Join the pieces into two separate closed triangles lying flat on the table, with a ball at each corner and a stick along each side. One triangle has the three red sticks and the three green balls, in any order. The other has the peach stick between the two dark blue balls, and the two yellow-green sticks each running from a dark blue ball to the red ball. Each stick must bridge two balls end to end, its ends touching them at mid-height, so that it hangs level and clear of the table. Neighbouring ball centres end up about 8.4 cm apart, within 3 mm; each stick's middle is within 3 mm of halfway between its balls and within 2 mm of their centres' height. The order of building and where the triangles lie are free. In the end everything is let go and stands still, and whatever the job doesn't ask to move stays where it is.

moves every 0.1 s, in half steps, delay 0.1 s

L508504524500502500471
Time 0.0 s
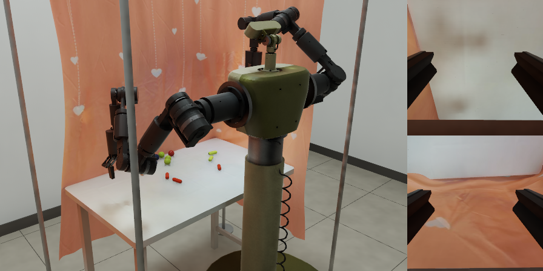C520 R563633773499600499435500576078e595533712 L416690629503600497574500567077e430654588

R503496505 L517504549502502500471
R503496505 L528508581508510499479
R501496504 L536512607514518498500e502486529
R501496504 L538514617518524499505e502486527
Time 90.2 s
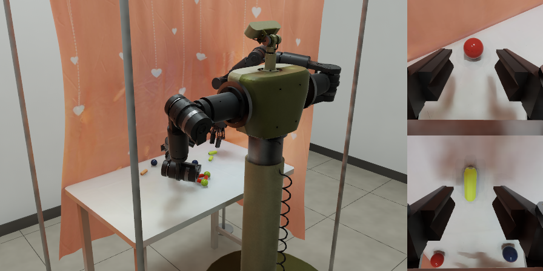C520 R514705763483599497553507415042e568575727 L458706745485557581598500518047e468668605

Re500502500
hold
hold
hold
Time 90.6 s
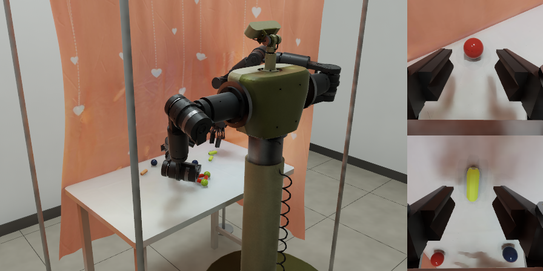C520 R514705764483598497554507416042e568577727 L458706745485557581598500518047e468668605

hold
R499522504500502500500e495516503
R499564508500508500500e490550511
R501572506500510500500e490554511
R504538501e495526505
R502508498
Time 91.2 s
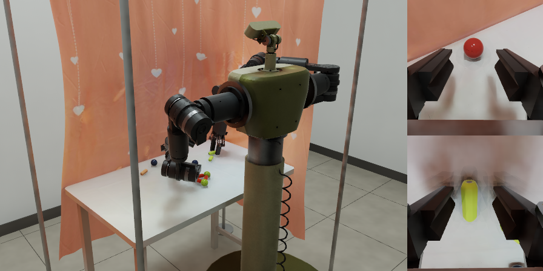C520 R515717764483599497550506413042e566584729 L458706745485557581598500518047e468668605

hold
hold
hold
R500500500500500500467 L496512514
R500500500500500500467 L491524529
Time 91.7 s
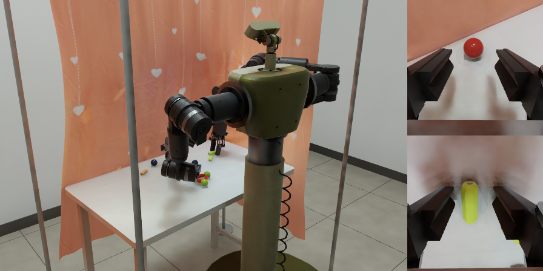C520 R515717764483599497550506413037e566584729 L458707745485557580598500518047e468667606

R498500500500500500476 L490528537
R500500500500500500492 L490526539e478466535
R500500500500500500492 L492520535e474464534
R500500500500500500492e510498514 L495514532
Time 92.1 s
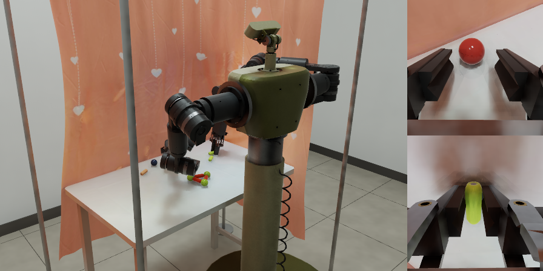C520 R514717764483599497550506413017e567584729 L457713753486558580598499518047e467662612

R504478501e516476513 L499510522
R506452501 L500506516
R508448503 L499504508e484486510
R506452501 Le479490503
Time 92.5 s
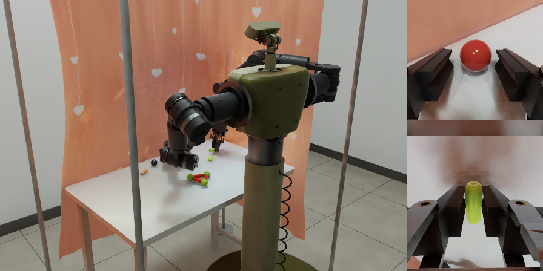C520 R515711765483599498550507414017e568579730 L456715757485558580598500518047e466658616

R502472500
R500494500
hold
hold
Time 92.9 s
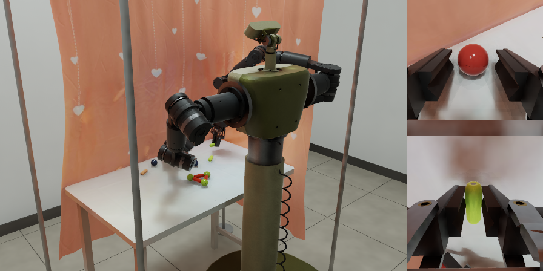C520 R516705765483599498550507414017e569574729 L456715757485557581598500518047e464657617

hold
L500500500500500500478
L500500500500500500478
L500500500500500500485
hold
